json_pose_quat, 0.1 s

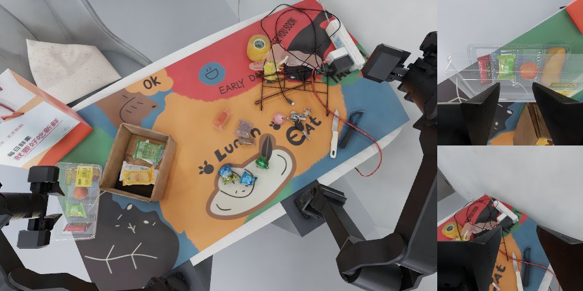R 194 -478 307, 49 -62 -61, -78 -62 0, 49. L 351 373 102, -1 -1 -100, 87 -49 0, 45. Camera 153 1 751, 19 -11 -98, -50 -87 0
{"right": {"position": [0.194, -0.478, 0.307], "rotation": [0.194, 0.807, -0.389, 0.399], "gripper": 0.049}, "left": {"position": [0.351, 0.373, 0.102], "rotation": [0.003, 0.863, 0.506, -0.005], "gripper": 0.045}}

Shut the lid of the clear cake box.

{"right": {"rotation": [0.194, 0.807, -0.390, 0.399]}, "left": {"position": [0.356, 0.381, 0.092], "rotation": [0.000, 0.863, 0.506, -0.001]}}
